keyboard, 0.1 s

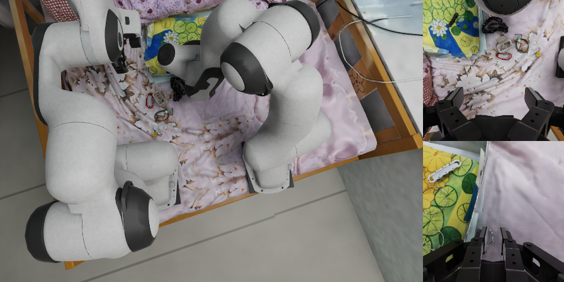R -33 1171 447, 32 94 13, 35 1 -94, 19. L -270 875 402, -2 100 -1, 12 -1 -99, 85. Camera 1214, 0 99 16, 100 0 0

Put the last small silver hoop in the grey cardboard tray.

R> f1 x1
